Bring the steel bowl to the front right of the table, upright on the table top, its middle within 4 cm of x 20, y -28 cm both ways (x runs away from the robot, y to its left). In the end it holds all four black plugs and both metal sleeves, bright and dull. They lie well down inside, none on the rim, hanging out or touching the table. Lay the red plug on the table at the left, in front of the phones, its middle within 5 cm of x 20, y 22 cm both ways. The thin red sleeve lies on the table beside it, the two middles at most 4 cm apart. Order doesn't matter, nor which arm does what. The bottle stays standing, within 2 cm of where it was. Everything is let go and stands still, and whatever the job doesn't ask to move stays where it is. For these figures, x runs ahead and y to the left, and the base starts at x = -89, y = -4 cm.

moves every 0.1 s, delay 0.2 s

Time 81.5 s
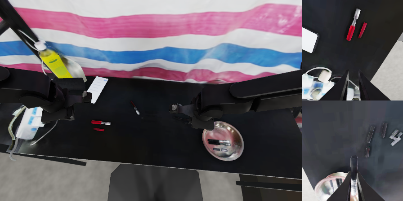C560 R544619292499600502514498599009e613534293 L432609295500600500524500403017e376519261

R518501477497500501492
R521499480500498502492
R532501475499499500492
R523502477
R514508480498498501492e514506480
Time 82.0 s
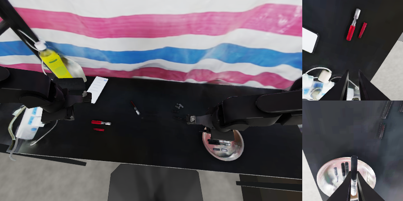C560 R557620284500600503512497599009e625533282 L432609295500600500524500403017e376519261

R512511484499497502492e513509479
R518513483
R515510493
R512508495
R509509494
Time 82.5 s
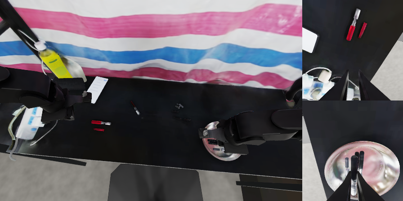C560 R565625276499600500509500600009e631535274 L432609295500600500523500403017e376519261

R507509496
R505510496
R504509497e501508495
R503509496e501509495
R501508498
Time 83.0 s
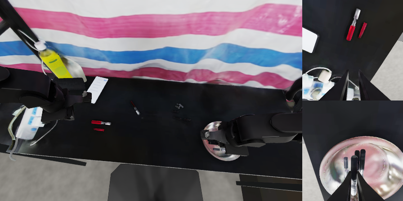C560 R567629275499600501509500600009e632536272 L432609295500600500524500403017e376519261

R501505502
R500503501
hold
hold
hold
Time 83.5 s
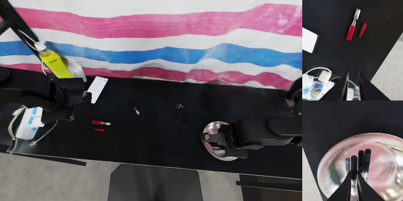C560 R568632274500600500510500600009e632539271 L432609295500600500524500403017e376519261

hold
hold
R499500500500499500516
R499500500500499500516
R499500500500500500514
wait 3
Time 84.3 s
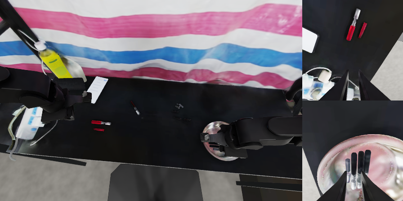C560 R568632274500600500509500600024e632538271 L432609295500600500524500403017e376519261

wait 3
R498488501
R496476502
R483470508
R473470516502500502500
R470477516502499502500
R463483516502502503500
